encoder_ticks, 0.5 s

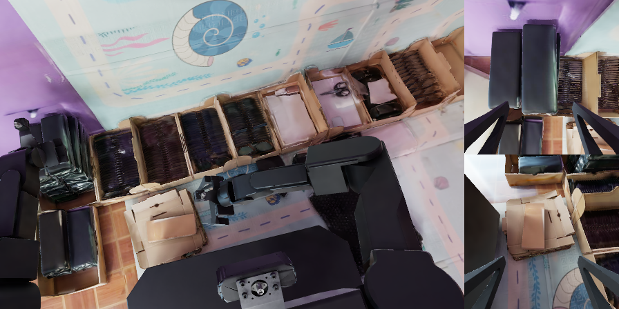R joints -52 21 104 -84 -49 8 17, 332 62 185, 5 71 -70, 100 -6 1, 99. L joints 40 -48 -39 66 59 9 -55, 556 454 298, 50 3 -86, 7 -100 1, 86. Camera 96 30 1182, 35 -9 -93, -24 -97 0
1451,2292,3234,1087,1494,2143,2239,99,2498,1505,1609,2801,2719,2146,1424,86

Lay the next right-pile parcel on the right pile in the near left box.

1451,2292,3234,1087,1494,2143,2239,100,2562,1576,1580,2621,2694,2071,1475,97
